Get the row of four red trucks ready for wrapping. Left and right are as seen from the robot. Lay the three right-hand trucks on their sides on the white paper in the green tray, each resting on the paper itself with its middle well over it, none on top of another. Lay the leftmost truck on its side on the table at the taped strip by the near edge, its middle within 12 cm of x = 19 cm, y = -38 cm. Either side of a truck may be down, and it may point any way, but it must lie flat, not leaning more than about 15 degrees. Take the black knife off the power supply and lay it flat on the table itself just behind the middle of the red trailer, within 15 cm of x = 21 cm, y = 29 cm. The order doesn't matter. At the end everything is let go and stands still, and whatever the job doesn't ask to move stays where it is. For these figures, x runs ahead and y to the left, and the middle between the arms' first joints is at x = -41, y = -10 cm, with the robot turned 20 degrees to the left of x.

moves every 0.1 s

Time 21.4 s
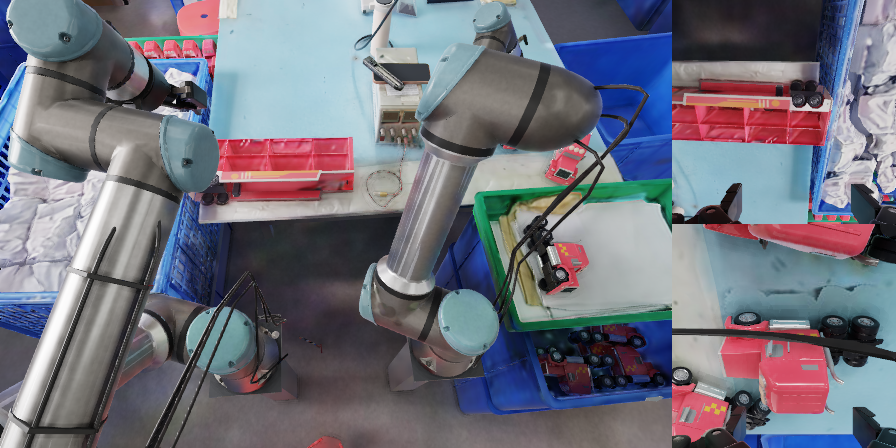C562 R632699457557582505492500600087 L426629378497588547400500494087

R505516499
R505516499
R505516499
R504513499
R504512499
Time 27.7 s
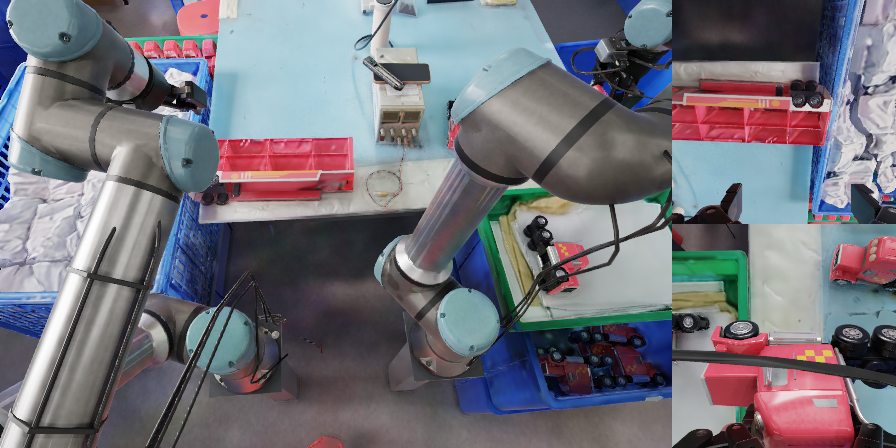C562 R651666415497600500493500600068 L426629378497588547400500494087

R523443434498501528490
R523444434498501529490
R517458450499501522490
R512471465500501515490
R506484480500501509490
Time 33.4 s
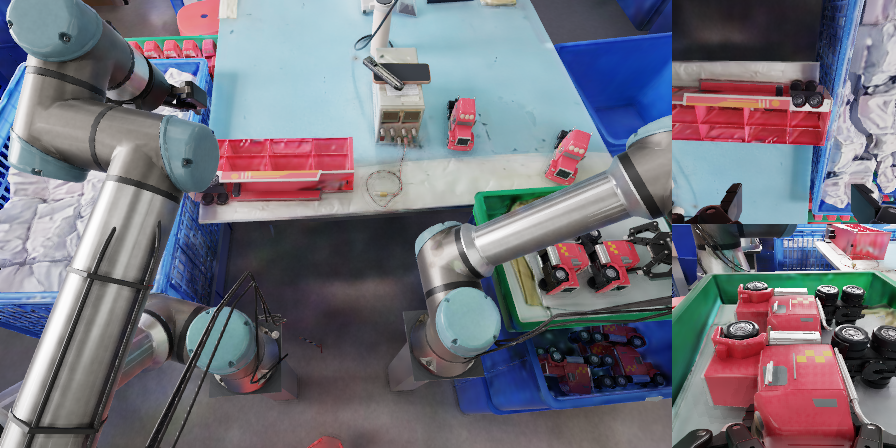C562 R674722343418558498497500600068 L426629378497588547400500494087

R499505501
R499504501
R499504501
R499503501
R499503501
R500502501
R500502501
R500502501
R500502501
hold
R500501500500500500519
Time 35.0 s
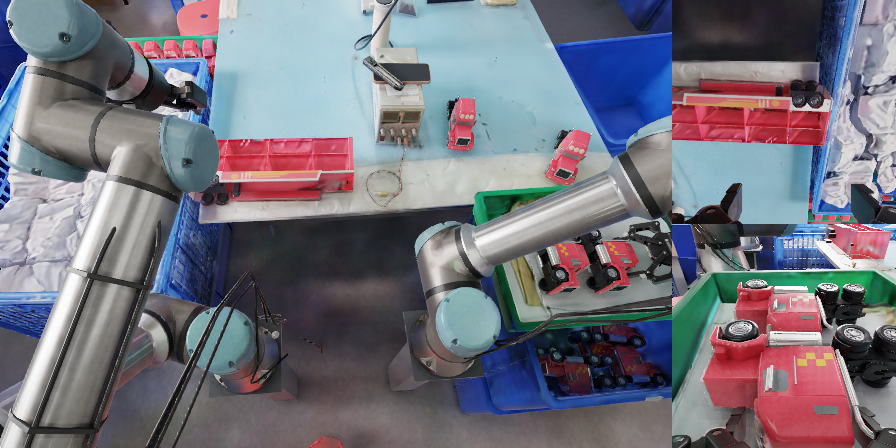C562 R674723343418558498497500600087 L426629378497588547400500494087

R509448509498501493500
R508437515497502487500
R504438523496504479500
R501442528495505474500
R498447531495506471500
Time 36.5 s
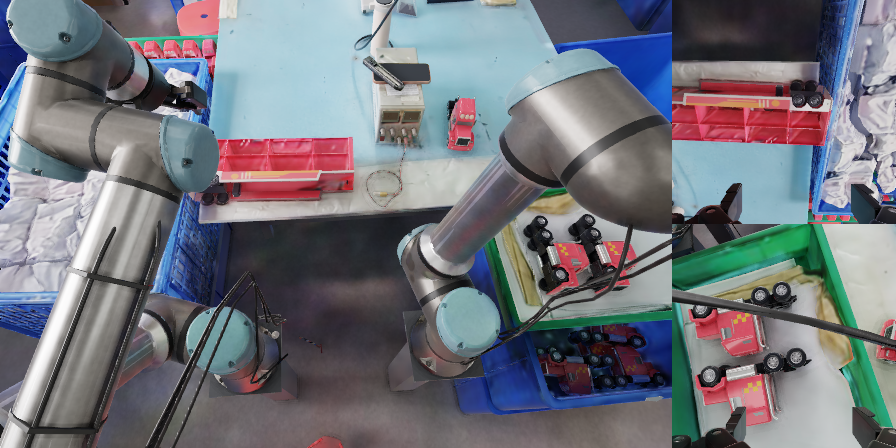C562 R674677367482598491518512598087 L426629378497588547400500494087

R497474518498504484500
R498485511499502491500
R499492505500501495500
R499496503
R499498501
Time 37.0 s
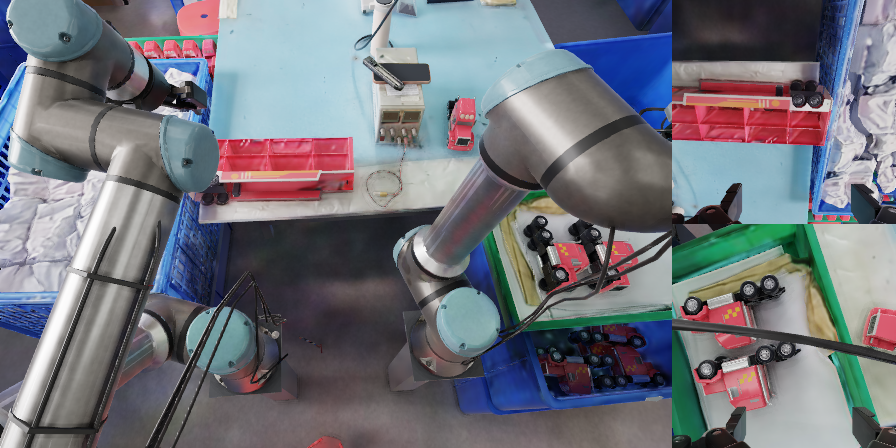C562 R673672371493599489521512597087 L426629378497588547400500494087

hold
hold
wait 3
R501502504499500499500
R504510511495501496500
R508521523490502490500
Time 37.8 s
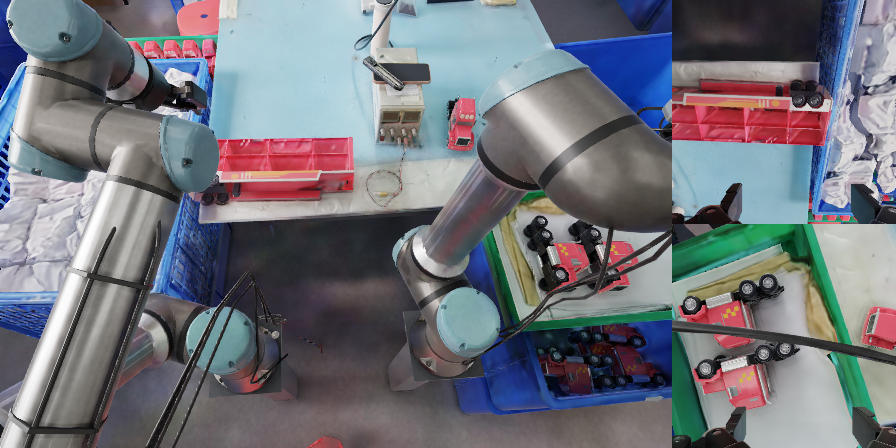C562 R673673371495599488522513597087 L426629378497588547400500494087

R511533539486503484500
R511543556482504476500
R508549573482505468500
R501551588483506461500
R492549599487506455500
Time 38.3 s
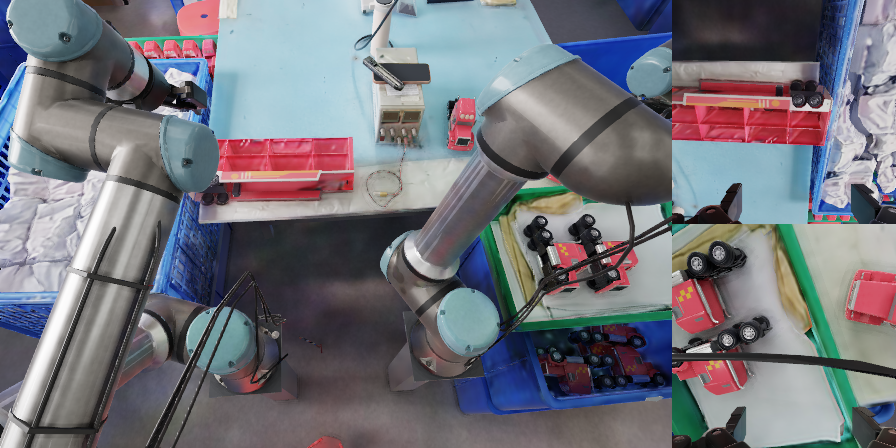C562 R677685389519594470531523592087 L426629378497588547400500494087

R480545604493506452500
R469538603498505452500
R461531595503504455500
R460523581505502461500
R465516560506501471500
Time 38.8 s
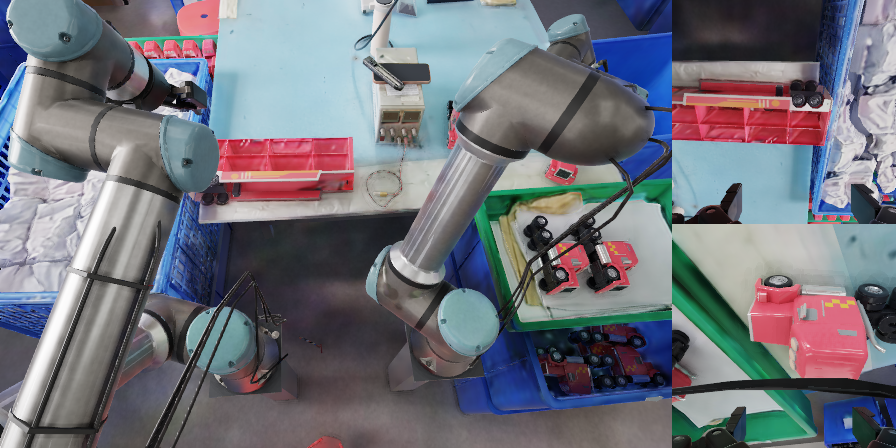C562 R670695416555576465543511590087 L426629378497588547400500494087

R475511539504501481500
R484507522503500489500
R492505511501500495500
R496503505
R499503502
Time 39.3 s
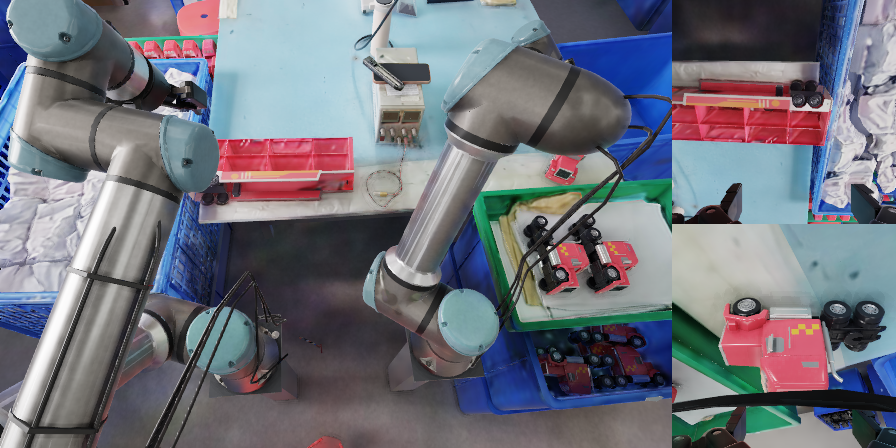C562 R664697425566567467544500590087 L426629378497588547400500494087

R499502501
R500502501
R500502501
R500502501
R501506500
R502509499
R503513498
R504515496
R505516495
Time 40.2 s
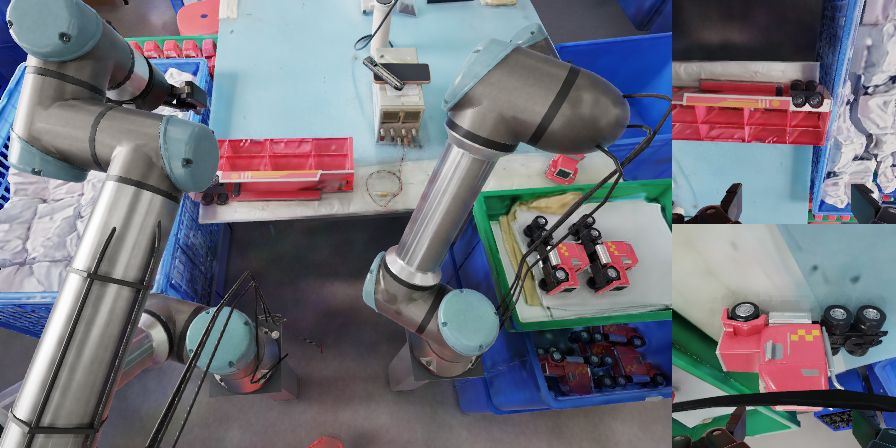C562 R664699425567567467544500590087 L426629378497588547400500494087

R505516495
R504516496
R503513496
R503512497
R503512497
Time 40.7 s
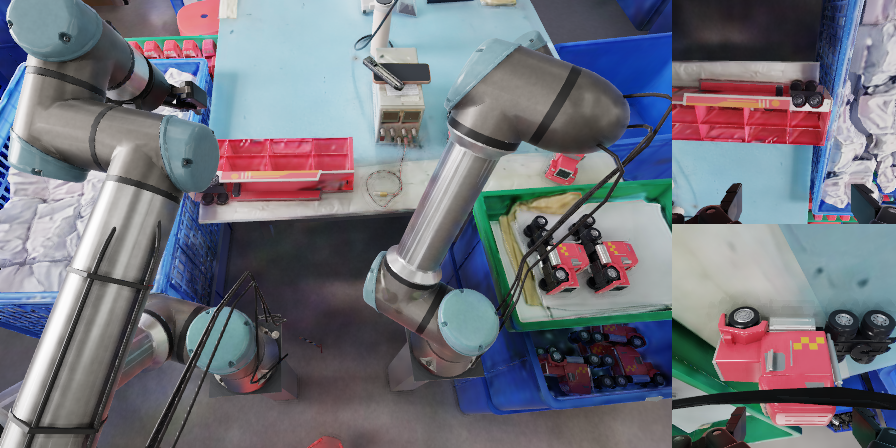C562 R666703424567567467544501590087 L426629378497588547400500494087

R504511498
R504511498
R504510498
R503510498
R503509498
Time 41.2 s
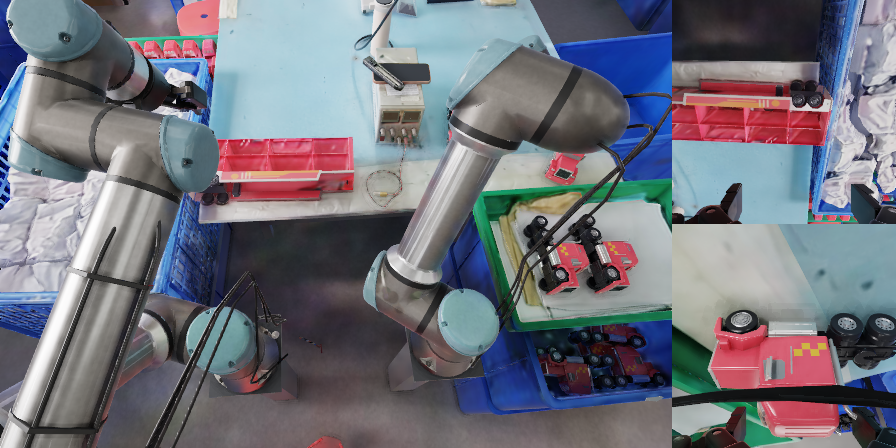C562 R666706424567567467544501590087 L426629378497588547400500494087

R502508498
R502508498
R502507498
R502507498
R502506498
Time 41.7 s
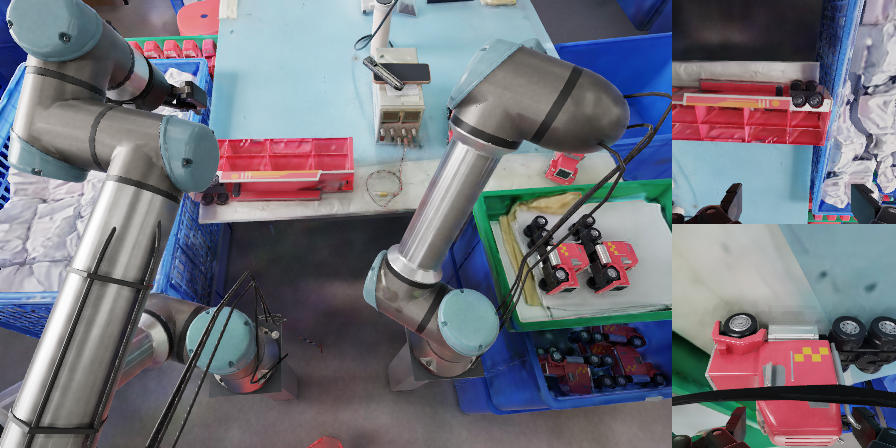C562 R667707424567567467544501590087 L426629378497588547400500494087

R502506498
R502506498
R502506498
R502506499
R502506499
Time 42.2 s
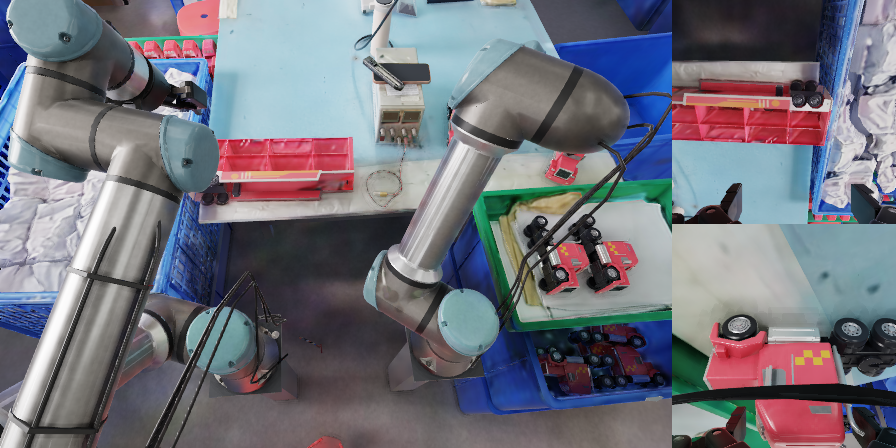C562 R667709423567567467544501590087 L426629378497588547400500494087

R502506499
R502506499
R502505498
R502505498
R501504498
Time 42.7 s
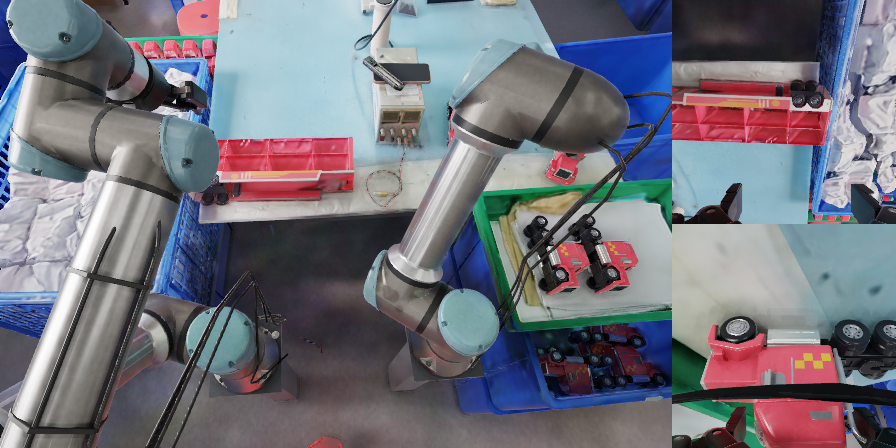C562 R668710423567567467544501590087 L426629378497588547400500494087

R501503499
R501502499
R501502499
R501502499
R500502499
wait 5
R500500500500501500460
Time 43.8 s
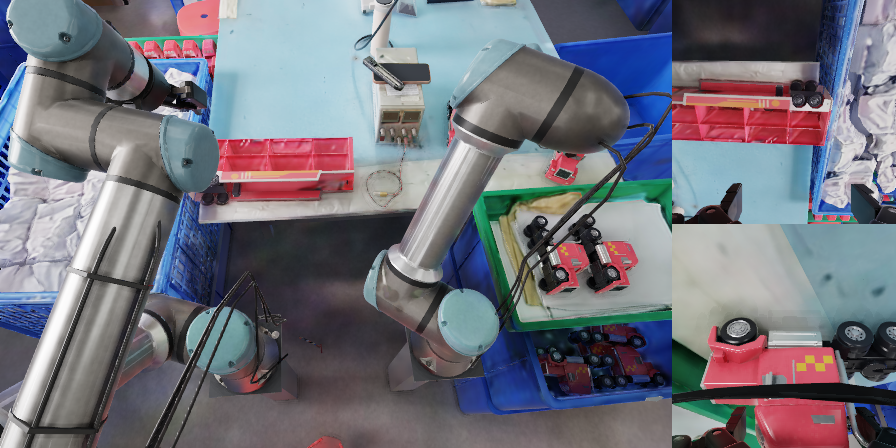C562 R668710423566567467544501590087 L426629378497588547400500494087

R500500500500501500460
R500500500500501500460
hold
R501499501501500499460
R501499501501500499460
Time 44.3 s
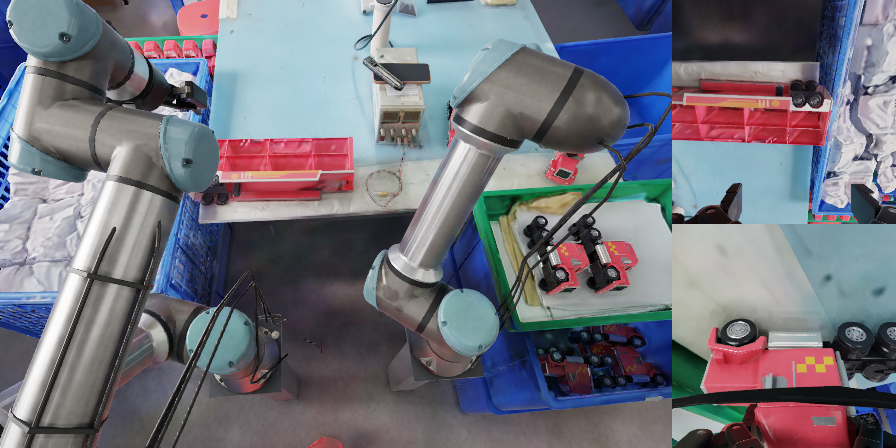C562 R668711423566567466545501589068 L426629378497588547400500494087

R501499501500500499460
R500499500500500500460
hold
hold
hold
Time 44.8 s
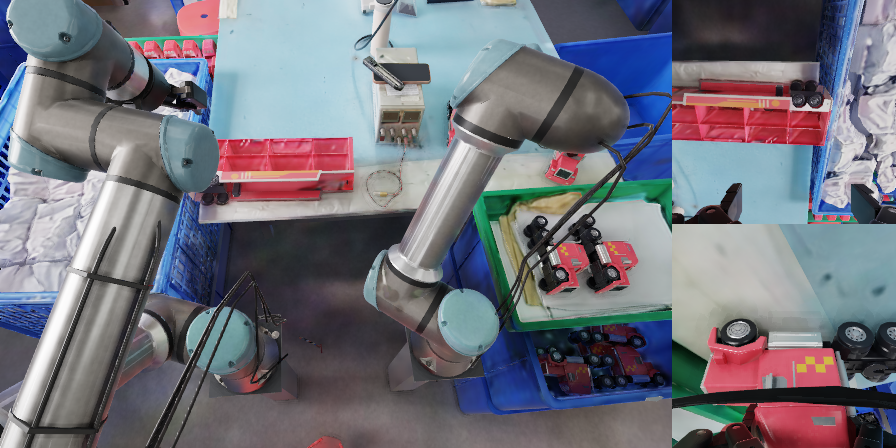C562 R668711423566567466545501589068 L426629378497588547400500494087

hold
R501480500
R501461499501499502490
R505446492502497508490
R508437486504496515490
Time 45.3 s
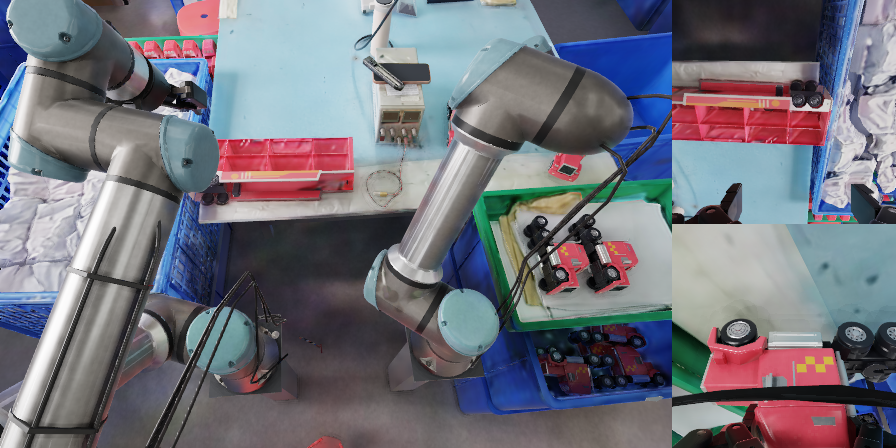C562 R668704422565569467544501590068 L426629378497588547400500494087

R511439479505494521490
R513442475506493526490
R514445473506493528490
R514448472506492529490
R514449471506492530490
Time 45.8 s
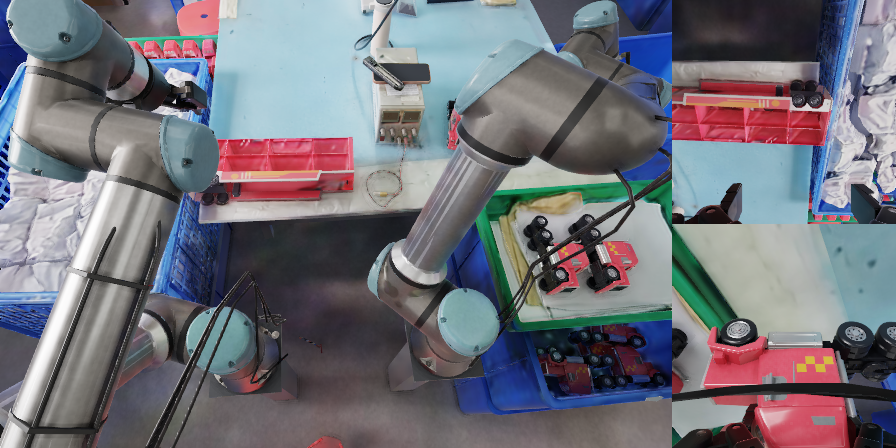C562 R672687415546585475537507593068 L426629378497588547400500494087

R514449471507492530490
R514449471507492530490
R514449471507493530490
R513449470507493530490
R513449470507493530490
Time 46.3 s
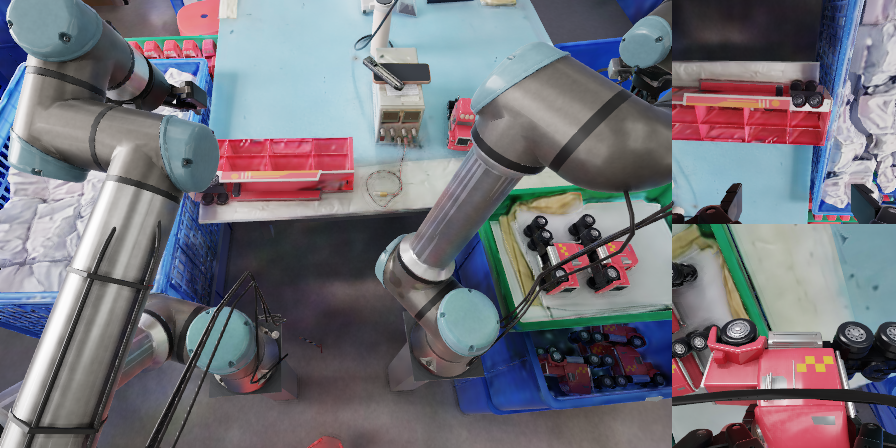C562 R676673406518597484527510596068 L426629378497588547400500494087

R513449470507492531490
R514449470507492531490
R511462477505494524490
R508474484503496516490
R504485491502498509490
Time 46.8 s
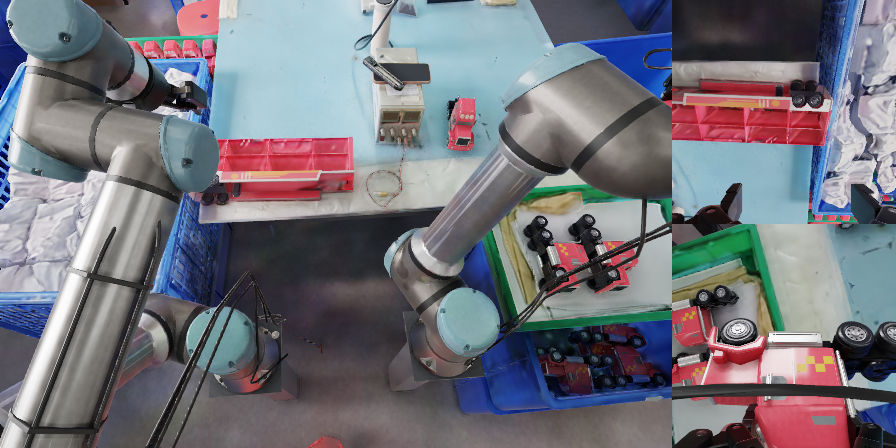C562 R679660399492599491517510598068 L426629378497588547400500494087

R503493496501499504490
R502497498
hold
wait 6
R505506495499499502490
R519522482498497507490
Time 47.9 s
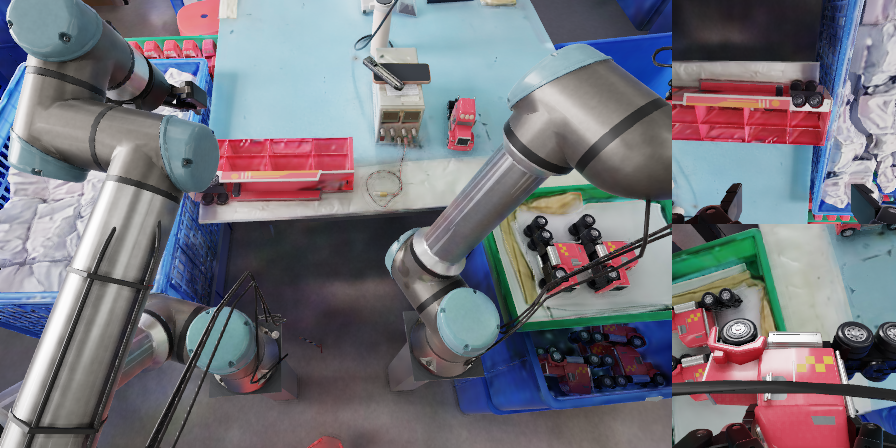C562 R680659398489599492516510598068 L426629378497588547400500494087

R537545461497495515490
R555570436497493525490
R567591411499491533490
R554576424500493528490
R553585410504493532490
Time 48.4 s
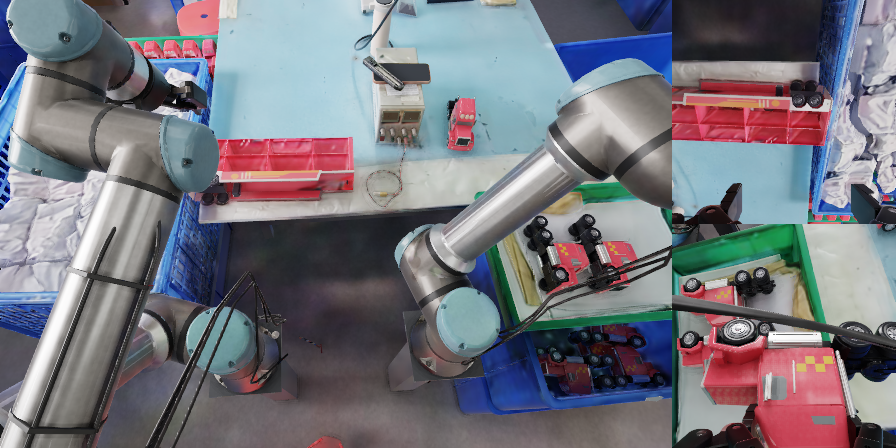C562 R695678379467594488506515599068 L426629378497588547400500494087

R547588402508494534490
R535570421508496527490
R530571416511496528490
R523564423512497525490
R517553435511498521490
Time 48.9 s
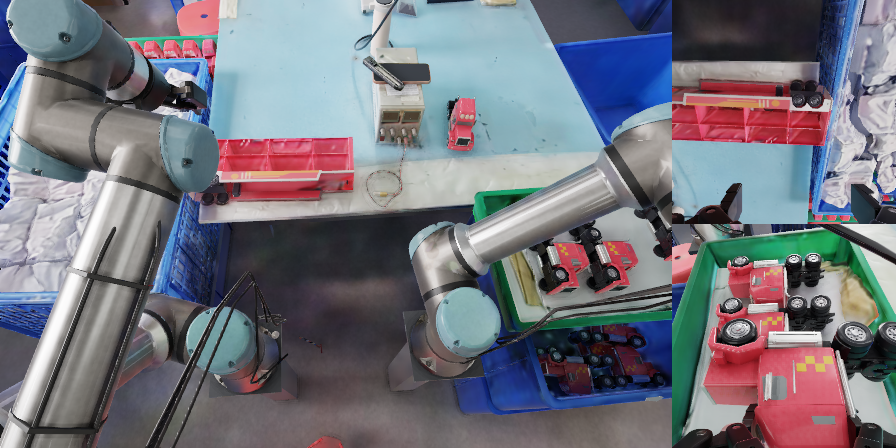C562 R706701354441581494498506600068 L426629378497588547400500494087

R511538453508499515490
R505523471505500510490
R502512485503500505490
R500505493502500503490
R500502497
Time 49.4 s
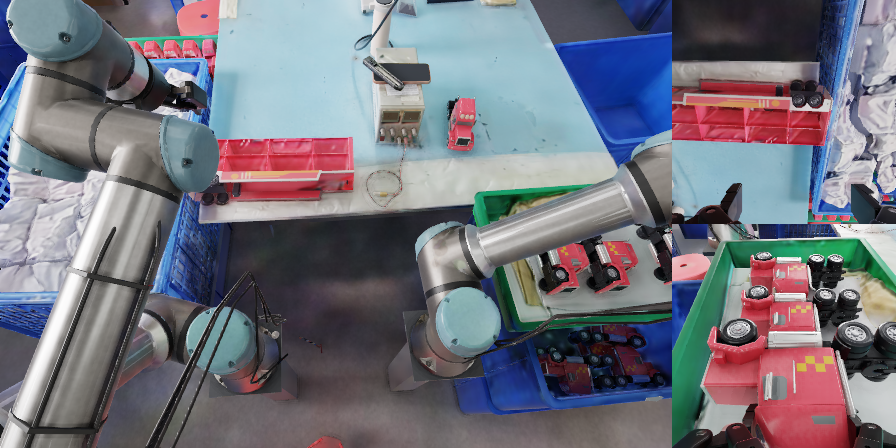C562 R708708345434575498497500600068 L426629378497588547400500494087

hold
hold
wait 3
R498504500
R497508500
R496512500
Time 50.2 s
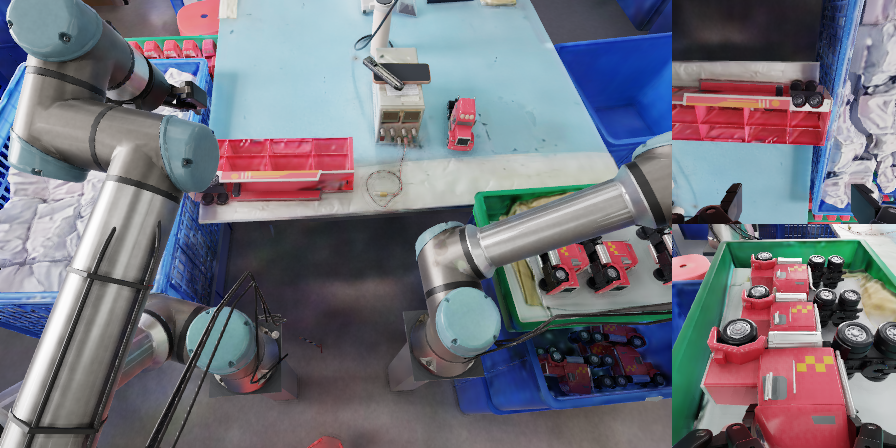C562 R708709344433574498497499600068 L426629378497588547400500494087

R496514500
R496515500
R496514500
R496514500
R496511500
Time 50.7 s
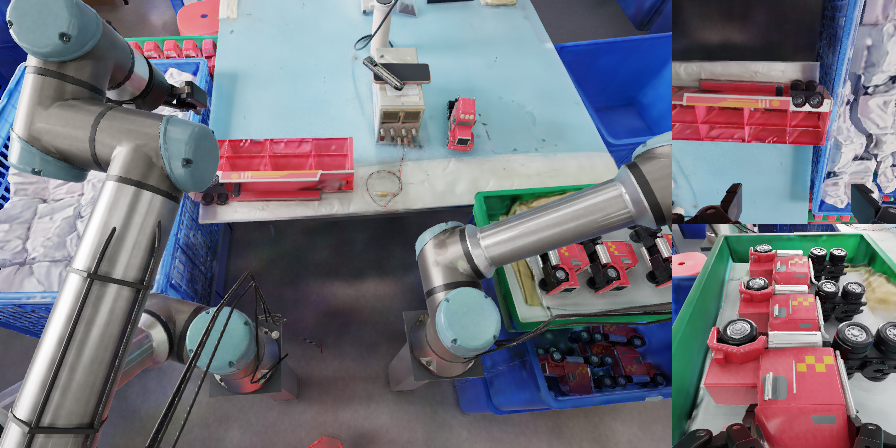C562 R706713344433574498497499600068 L426629378497588547400500494087

R497510500
R497509500
R498508500
R498508500
R498507500
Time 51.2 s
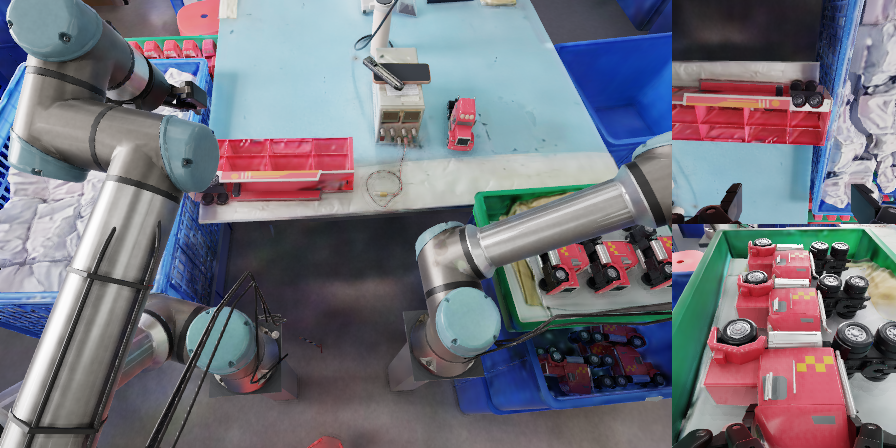C562 R706716344433574498497499600068 L426629378497588547400500494087

R498507500
R498507501
R499506501
R499506501
R499506500
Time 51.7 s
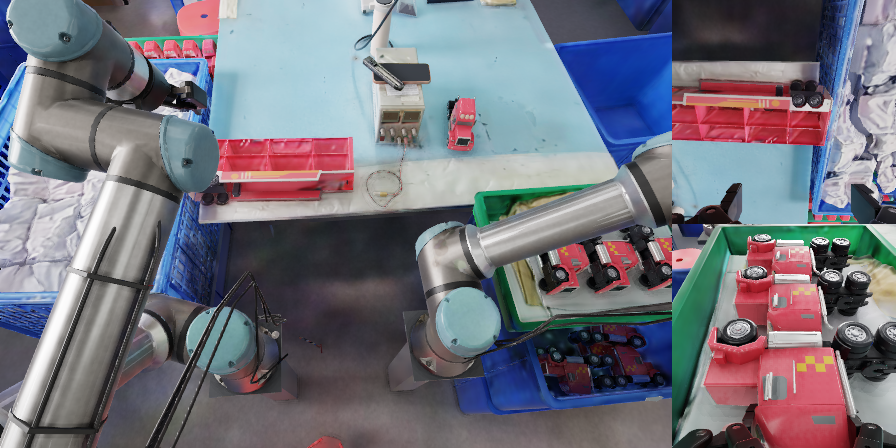C562 R705718344433574498497499600068 L426629378497588547400500494087

R499506500
R498505500
R498505500
R498505500
R499505500
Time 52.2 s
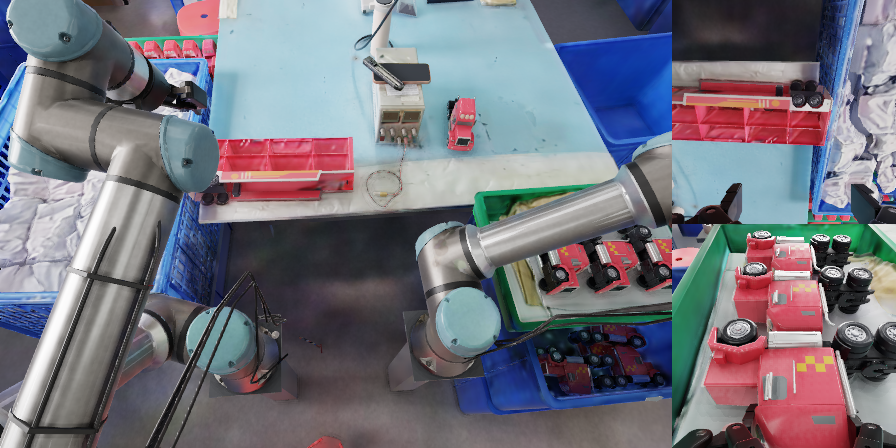C562 R705720344433574498497499600068 L426629378497588547400500494087

R499505500
R499505501
R499505501
R499505501
R499504500
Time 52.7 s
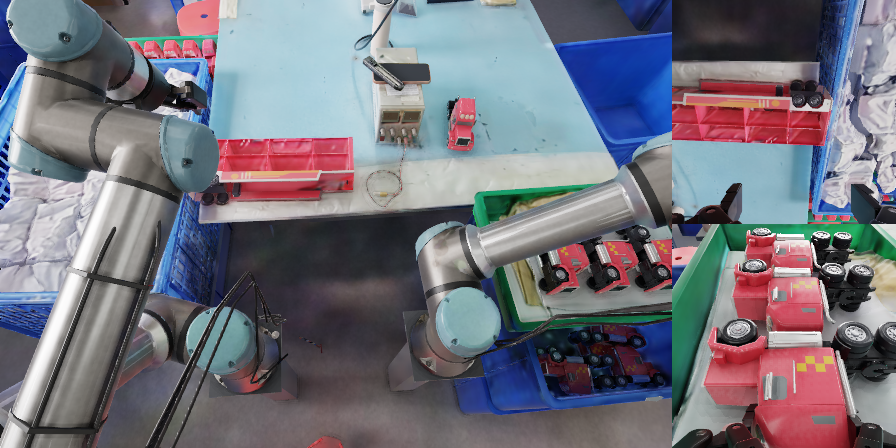C562 R705721344433574498497499600068 L426629378497588547400500494087

R499503500
R499503500
R499502500
R499502500
R498502500
R498502500
R498502500
R500500500
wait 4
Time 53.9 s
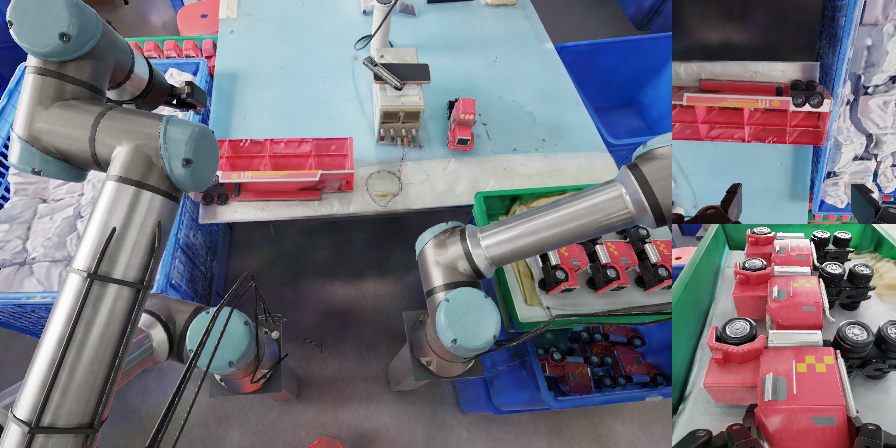C562 R705721344433574498497499600068 L426629378497588547400500494087

hold
hold
R500500500500500500519
R500500500500500500519
R500500500500500500519
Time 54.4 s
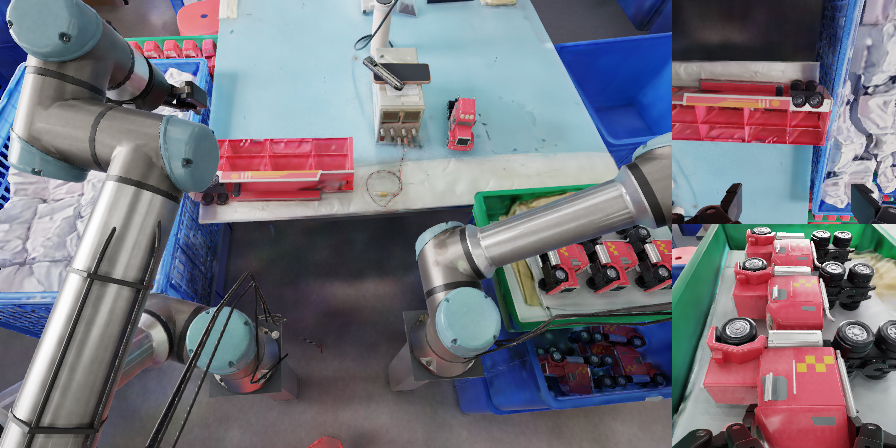C562 R705721344433574498497499600069 L426629378497588547400500494087

R500500500500500500519
R503484500500500500517
R507468501
R502452508503497500500
R496441514505494500500
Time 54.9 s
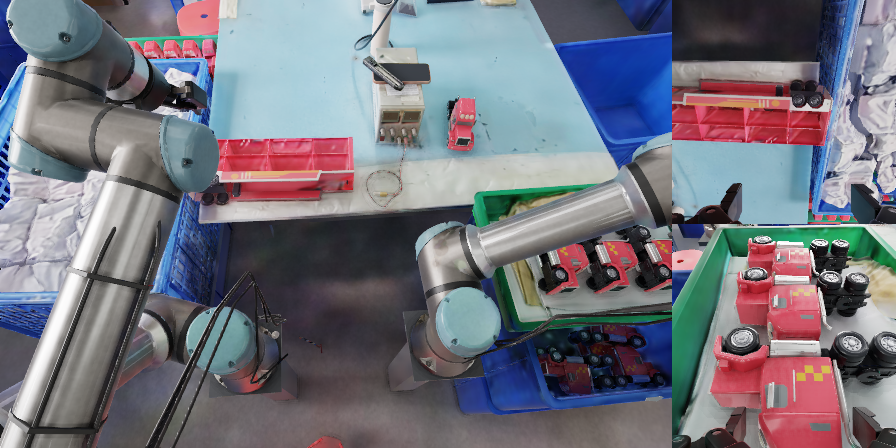C562 R706715344433574498496499600087 L426629378497588547400500494087

R482439525509489499500
R470440533511485499500
R473455528510487499500
R478469521507490499500
R487482513504494500500
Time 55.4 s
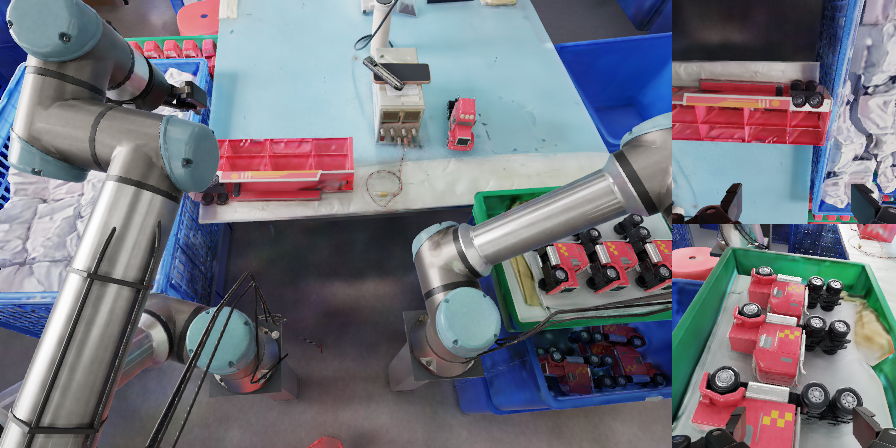C562 R700701352434575497484490598087 L426629378497588547400500494087

R493490507502497500500
R496495504
R498497502
R499497501
R499498501
R499498500
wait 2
R499499502501499500500
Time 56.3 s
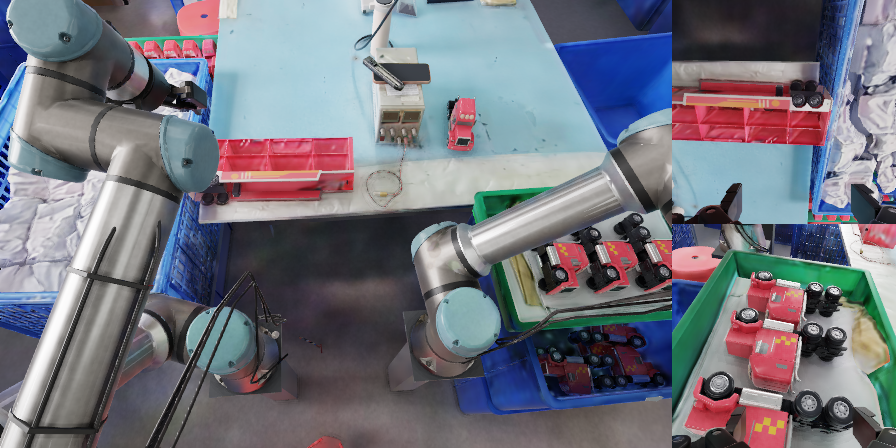C562 R699699353434575496482489598087 L426629378497588547400500494087

R498500507503497499500
R495500515506494499500
R491501525509489498500
R487502535513485498500
R482503546516480497500
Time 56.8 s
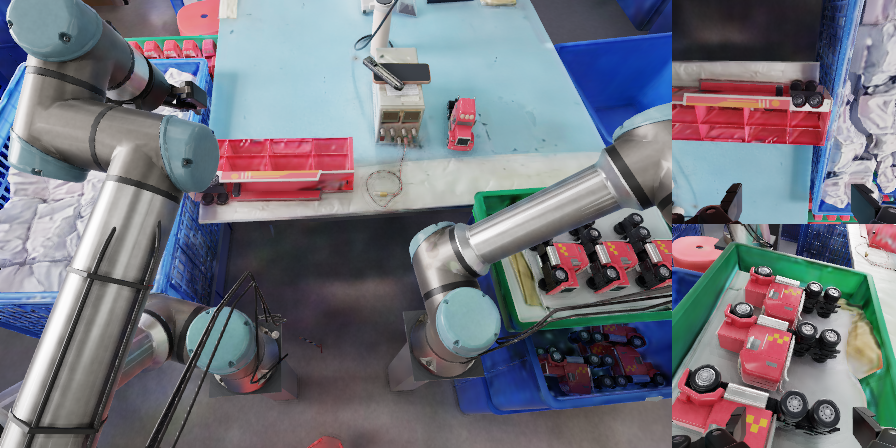C562 R697699358435576496475483595087 L426629378497588547400500494087

R477503555520475497500
R472504564523471497500
R466504571526467496500
R460504577528463496500
R453503582531459496500
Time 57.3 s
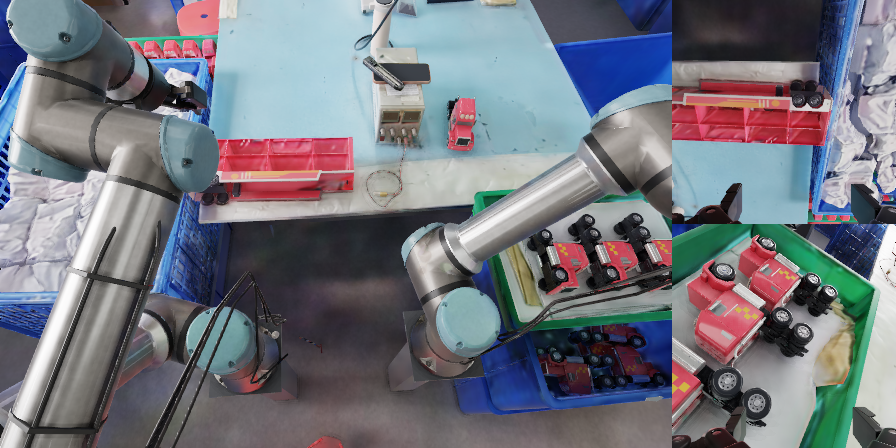C562 R689700378439579496447463576087 L426629378497588547400500494087

R447503586532456496500
R440503589534453496500
R434502590535451496500
R427502590536449497500
R422501589537448497500
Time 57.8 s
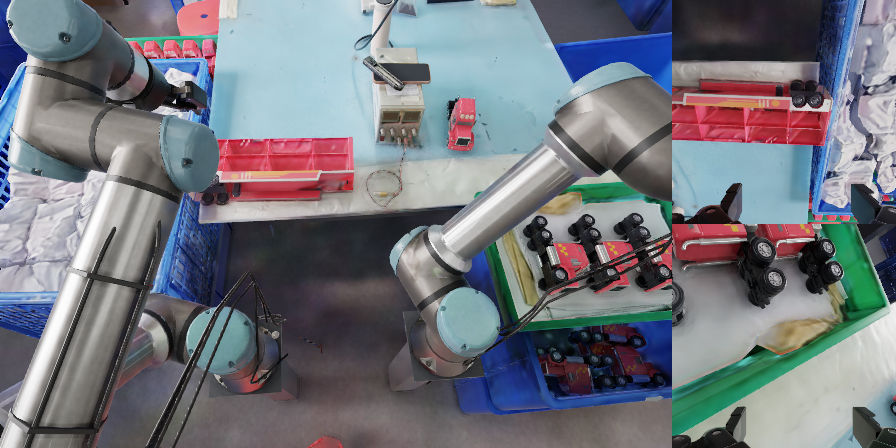C562 R672701404445584496419448526087 L426629378497588547400500494087

R416500586537447497500
R412499583537446498500
R408498578536446498500
R406497573536446498500
R405497567535447498500
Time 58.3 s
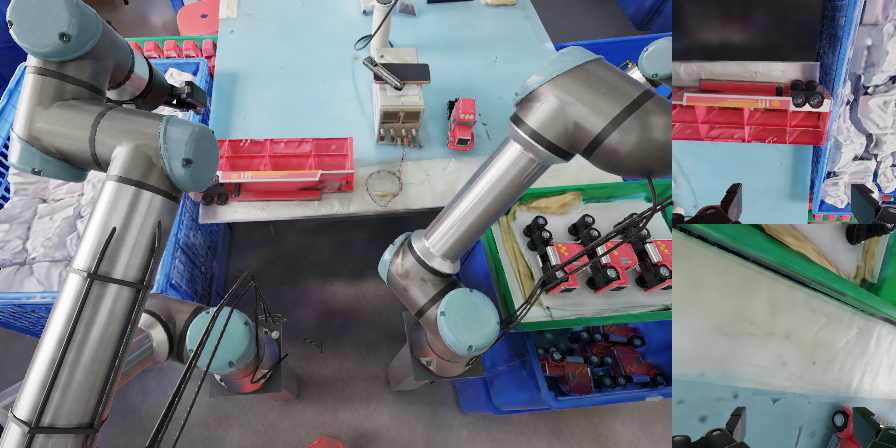C562 R646701429449586499421453460087 L426629378497588547400500494087

R405496561534448498500
R406496555532450498500
R409495549531453498500
R413495542529456499500
R419495536526460499500
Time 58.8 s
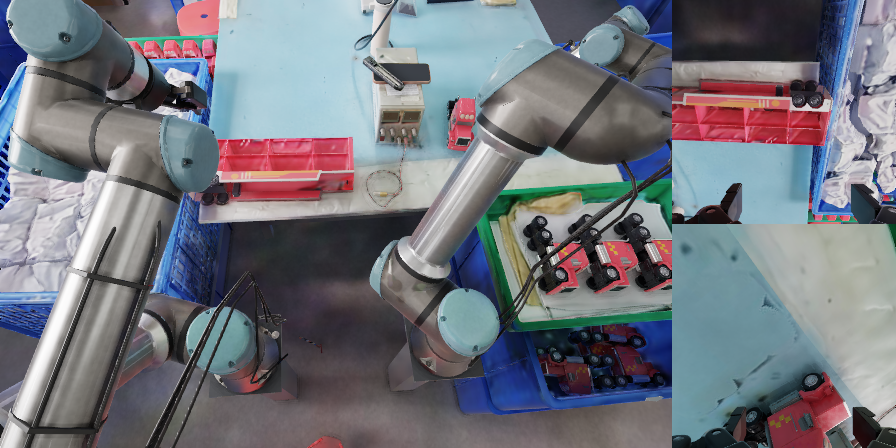C562 R619700446451587503453476415087 L426629378497588547400500494087

R426495530524464499500
R434496524521468499500
R444496519517473500500
R455497514514479500500
R467497510510485500500
